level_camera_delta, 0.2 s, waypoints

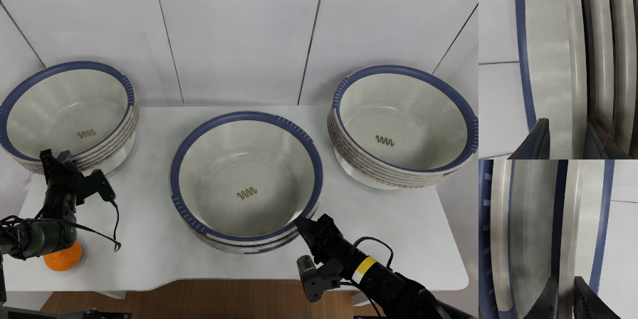R 120 600 205, -59 37 72, -23 -93 28, 7. L -416 615 374, -31 27 91, 9 96 -26, 20. Camera 804, -1 86 51, 100 1 0

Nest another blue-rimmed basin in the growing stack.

R500503498498500498493 L500500500501501501499
